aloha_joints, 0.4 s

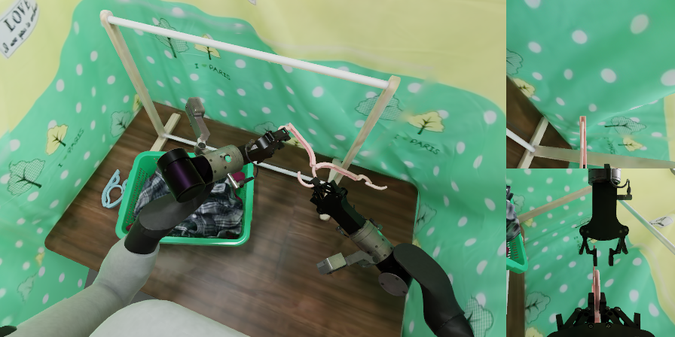R joints 36 59 -71 -97 -20 -28 -29, 441 -68 248, 50 85 18, 22 -33 92, 5. L joints -17 13 17 -119 -114 12 62, 503 32 289, 75 -54 -38, 22 -33 92, 24. Camera 126 -18 844, 46 14 -88, 30 -96 0
[-0.298, 0.229, 0.297, -2.077, -1.987, 0.217, 1.082, 0.34, 0.624, 1.027, -1.232, -1.701, -0.352, -0.497, -0.503, 0.07]

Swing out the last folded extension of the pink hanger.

[-0.414, 0.339, 0.187, -1.910, -2.194, 0.350, 1.059, 0.34, 0.624, 1.027, -1.231, -1.701, -0.352, -0.497, -0.503, 0.00]
